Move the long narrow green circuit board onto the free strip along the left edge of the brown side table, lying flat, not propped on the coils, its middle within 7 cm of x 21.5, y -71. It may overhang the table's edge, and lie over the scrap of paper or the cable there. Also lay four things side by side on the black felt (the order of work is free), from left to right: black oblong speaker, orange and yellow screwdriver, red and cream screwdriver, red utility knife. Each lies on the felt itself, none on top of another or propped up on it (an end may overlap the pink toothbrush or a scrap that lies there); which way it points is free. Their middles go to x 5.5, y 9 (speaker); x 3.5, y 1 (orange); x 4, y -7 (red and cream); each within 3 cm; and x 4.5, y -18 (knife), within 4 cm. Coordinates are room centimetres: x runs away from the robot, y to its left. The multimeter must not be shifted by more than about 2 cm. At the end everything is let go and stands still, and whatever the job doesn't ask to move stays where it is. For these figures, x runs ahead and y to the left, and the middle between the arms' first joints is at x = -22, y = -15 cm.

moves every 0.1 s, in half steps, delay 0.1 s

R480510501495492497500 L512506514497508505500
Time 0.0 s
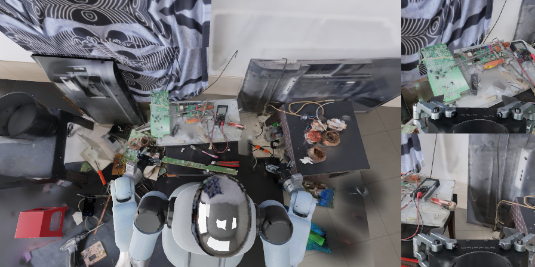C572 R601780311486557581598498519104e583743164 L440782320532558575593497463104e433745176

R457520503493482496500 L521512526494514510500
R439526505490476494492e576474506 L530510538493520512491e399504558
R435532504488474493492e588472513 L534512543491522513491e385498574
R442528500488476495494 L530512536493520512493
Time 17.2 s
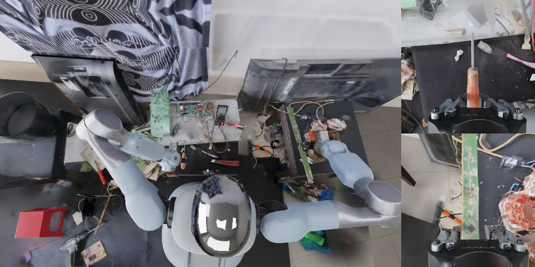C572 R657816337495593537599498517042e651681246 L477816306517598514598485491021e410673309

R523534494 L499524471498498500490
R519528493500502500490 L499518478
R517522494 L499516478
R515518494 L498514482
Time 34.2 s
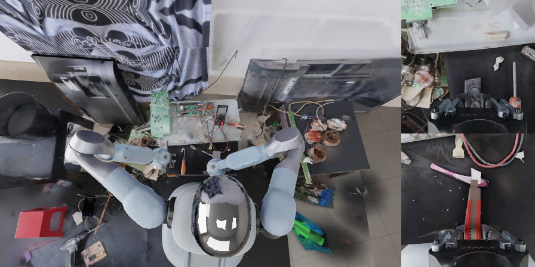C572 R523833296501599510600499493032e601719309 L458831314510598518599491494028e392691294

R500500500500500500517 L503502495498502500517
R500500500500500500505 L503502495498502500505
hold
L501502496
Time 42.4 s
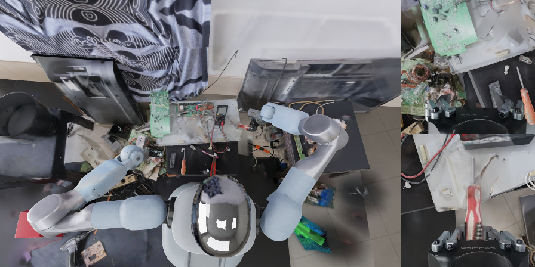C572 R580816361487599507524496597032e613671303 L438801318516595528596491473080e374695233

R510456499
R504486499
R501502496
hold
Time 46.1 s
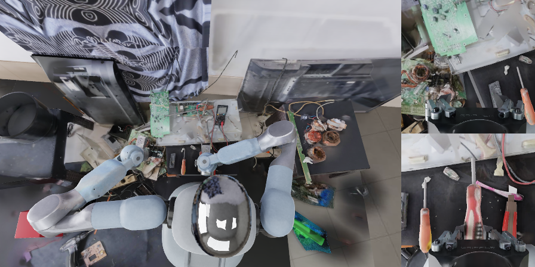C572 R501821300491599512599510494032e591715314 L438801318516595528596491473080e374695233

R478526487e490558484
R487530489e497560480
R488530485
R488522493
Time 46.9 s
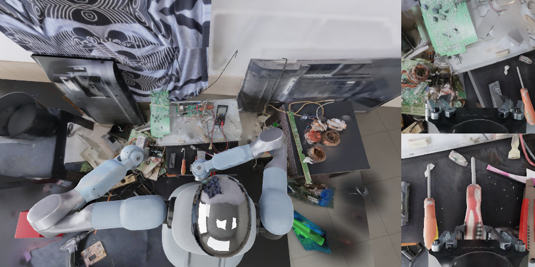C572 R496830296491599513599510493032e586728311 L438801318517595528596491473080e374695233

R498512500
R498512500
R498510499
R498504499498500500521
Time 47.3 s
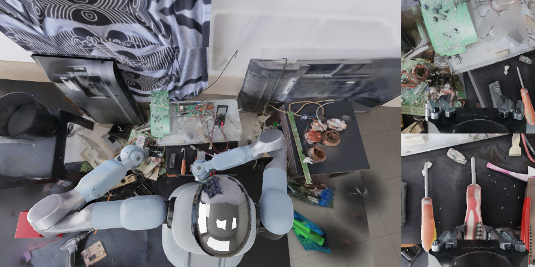C572 R496832297491599513599510493032e586730310 L438801318517595528596491473080e374695233

R498500499498500500521
R498498500500502500518
R500500500500502500506
hold
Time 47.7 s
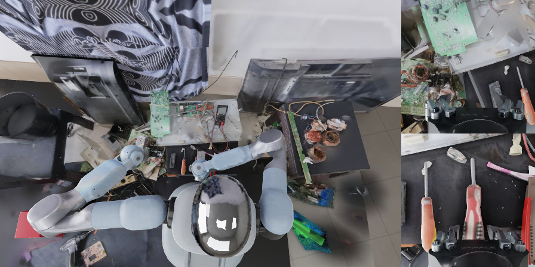C572 R496832297491599512599510493051e586730310 L438801318517595528596491473080e374695233

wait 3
R500482500
R500464500
R501442504
R503430503
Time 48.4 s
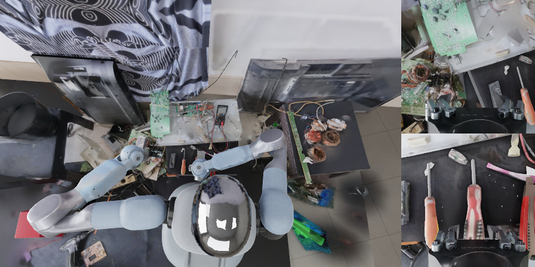C572 R496826296491599512599510492052e587727311 L438801318516595528596491473080e374695233

R509418510502498500513
R516414513502498500513
R521410519502500501524e536456503
R525408518500500502518e541454500
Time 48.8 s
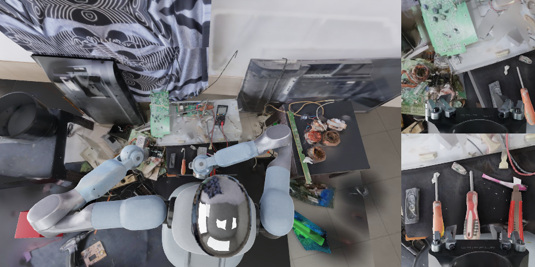C572 R499809298491599512599510492068e591719313 L438801318516595528596491473080e374695233

R515444511500500502511
R502480508
hold
hold
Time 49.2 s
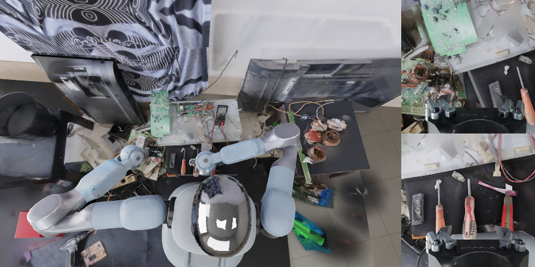C572 R501802300490599512599511492079e595715313 L438801318517595528596491473080e374695233

hold
hold
hold
hold
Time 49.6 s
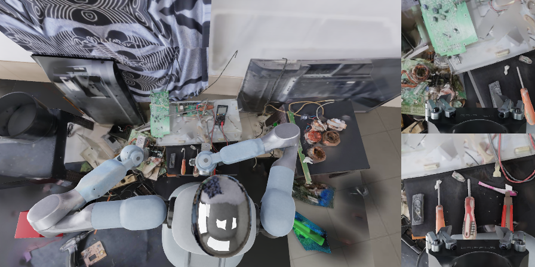C572 R501802300490599512599511492079e595715313 L438801318516595528596491473080e374695233

hold
hold
hold
hold
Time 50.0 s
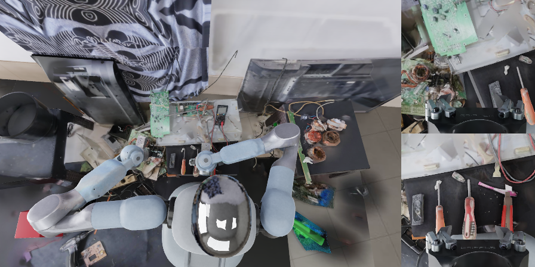C572 R501802300490599512599511492079e595715313 L438801318516595528596491473080e374695233

hold
hold
hold
hold
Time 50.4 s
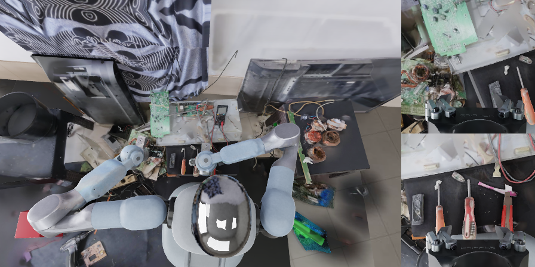C572 R501802300490599512599511492079e595715313 L438801318516595528596491473080e374695233

done
